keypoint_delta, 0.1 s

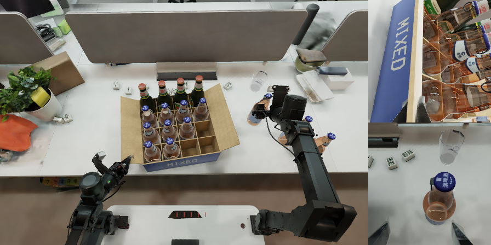R 343 665 444, -1 63 78, 100 0 2, 62. L -224 742 242, 40 37 84, 56 -82 9, 4. Camera 896, 0 87 48, 100 0 0

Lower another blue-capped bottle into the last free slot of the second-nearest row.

R508502502498503498507504495 L500500500497503500503496501
